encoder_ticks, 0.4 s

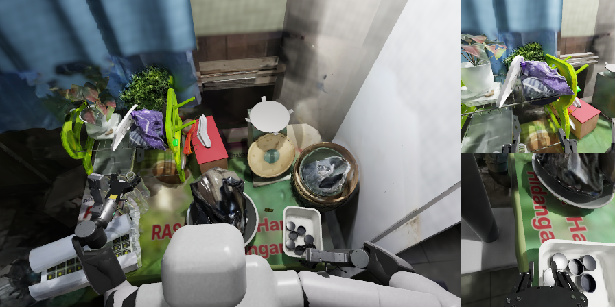R joints 66 108 -124 -109 17 -32 25, 179 -304 76, 27 66 -70, 96 -19 20, 30. L joints 7 13 -31 -127 -7 47 -43, 466 328 325, 94 -24 -25, -25 -97 -1, 70. Camera -83 -36 1239, 55 -3 -83, -8 -100 -2
2804,3275,637,809,2243,1681,2332,30,2124,2200,1696,604,1971,2581,1563,70

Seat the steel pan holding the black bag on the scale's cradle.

2805,3317,676,745,2256,1721,2368,31,2124,2200,1696,604,1971,2581,1563,70
